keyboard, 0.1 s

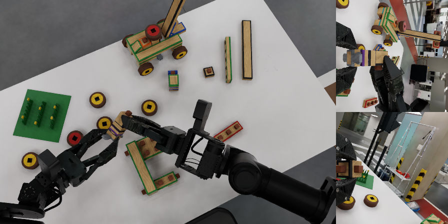R -113 849 258, -86 21 47, 38 87 30, 31. L -154 878 216, 67 30 68, 73 -9 -68, 31. Camera 1004, 0 95 31, 100 0 0

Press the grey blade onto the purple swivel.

R> x31 L> f2 s1 x31
